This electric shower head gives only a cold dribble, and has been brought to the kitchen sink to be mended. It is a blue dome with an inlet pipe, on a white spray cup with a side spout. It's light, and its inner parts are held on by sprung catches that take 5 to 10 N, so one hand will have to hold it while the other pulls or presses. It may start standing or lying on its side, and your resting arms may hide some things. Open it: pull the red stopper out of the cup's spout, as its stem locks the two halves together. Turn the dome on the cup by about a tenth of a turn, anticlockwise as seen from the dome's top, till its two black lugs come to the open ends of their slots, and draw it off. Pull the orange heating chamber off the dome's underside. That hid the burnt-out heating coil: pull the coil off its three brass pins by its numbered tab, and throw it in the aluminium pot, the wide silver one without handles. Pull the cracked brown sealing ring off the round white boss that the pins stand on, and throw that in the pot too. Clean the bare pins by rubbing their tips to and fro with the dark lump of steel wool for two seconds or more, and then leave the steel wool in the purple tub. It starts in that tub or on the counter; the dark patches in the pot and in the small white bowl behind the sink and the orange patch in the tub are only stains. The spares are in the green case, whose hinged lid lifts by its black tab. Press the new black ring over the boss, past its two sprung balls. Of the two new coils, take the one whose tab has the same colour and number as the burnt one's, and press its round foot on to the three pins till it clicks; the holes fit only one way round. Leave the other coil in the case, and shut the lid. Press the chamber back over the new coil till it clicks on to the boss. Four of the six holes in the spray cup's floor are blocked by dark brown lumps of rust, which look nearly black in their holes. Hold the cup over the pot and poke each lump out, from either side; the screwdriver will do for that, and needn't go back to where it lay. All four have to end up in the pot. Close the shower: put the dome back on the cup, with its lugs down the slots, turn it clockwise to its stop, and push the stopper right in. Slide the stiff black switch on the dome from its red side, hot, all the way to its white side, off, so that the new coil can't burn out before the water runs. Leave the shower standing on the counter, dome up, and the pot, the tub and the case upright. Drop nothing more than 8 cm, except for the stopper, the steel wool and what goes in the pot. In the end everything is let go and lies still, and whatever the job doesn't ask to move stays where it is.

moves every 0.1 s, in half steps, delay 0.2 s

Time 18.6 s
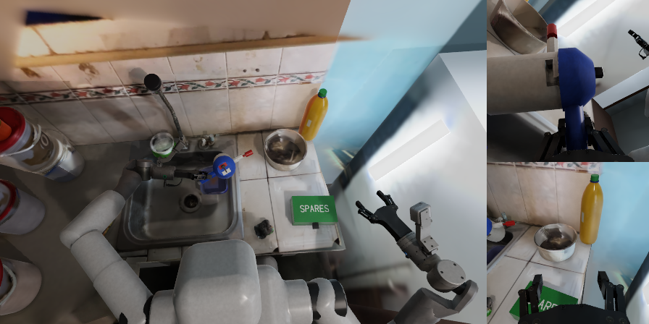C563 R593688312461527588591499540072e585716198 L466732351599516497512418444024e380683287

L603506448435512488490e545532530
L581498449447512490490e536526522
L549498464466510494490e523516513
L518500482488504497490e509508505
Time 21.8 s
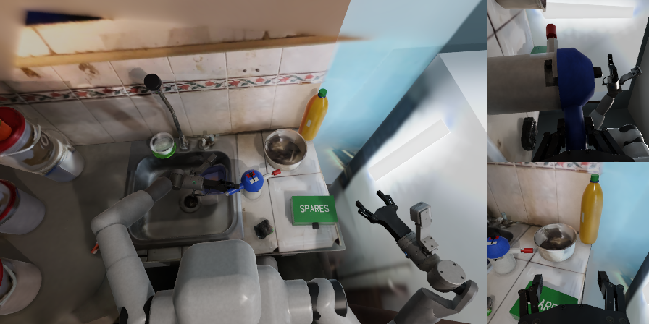C563 R593688312461527588591499540072e585716198 L491737340599498485498400499034e392694294

L502508496
L500506498
hold
hold
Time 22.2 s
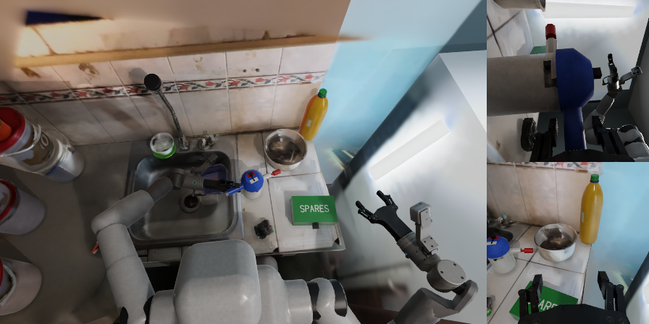C563 R593688312461527588591499540072e585716198 L491737340599499484499400499046e392694294

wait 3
L490500501
L477500503502500500500
L469500506504498500500
L465502506504496500500
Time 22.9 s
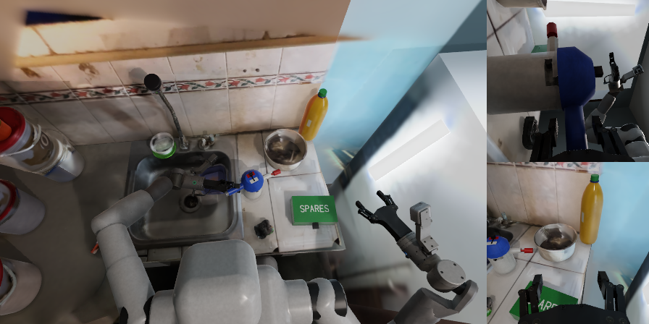C563 R593688312461527588591499540072e585716198 L491737340599500484500400498046e392694294

L467500504504498500500
L471500503
L477498507518496500500
L477500507532492500500
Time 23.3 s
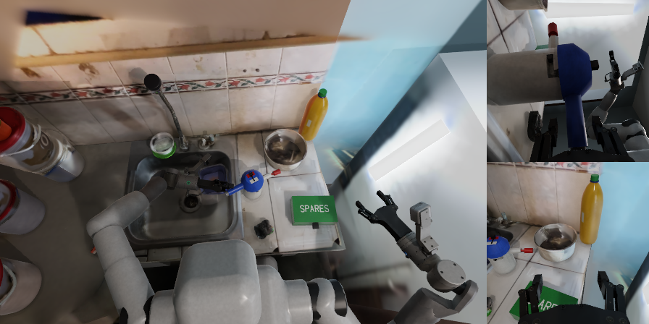C563 R593688312461527588591499540072e585716198 L485738340599501485500400495046e389693292

L479496506538492499500
L479496506538494499500
L481494504536494500500e471504472
L483494504536494500500e469506470
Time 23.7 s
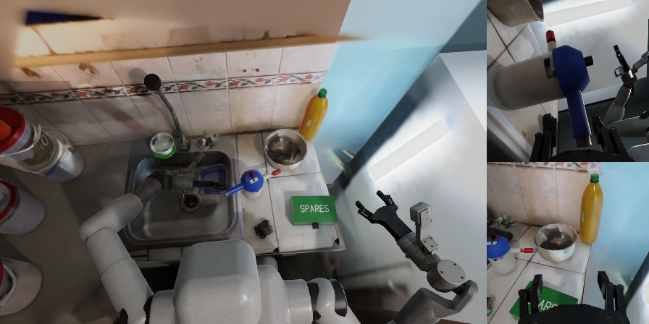C563 R593688312461527588591499540072e585716198 L480739342599504489501404473046e385692289

L484494502536494498500
L484496500536494500500
L486498500538494503500
L486498500538494503500
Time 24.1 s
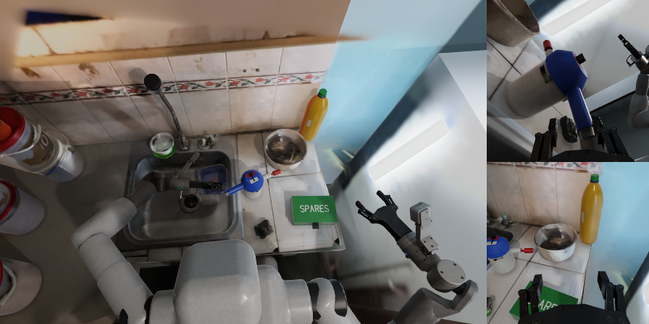C563 R593688312461527588591499540072e585716198 L477738342600508495504415447046e380692284

L488496499536496502500
L486496498536496502500
L488496499538496503500
L488496497538496503500
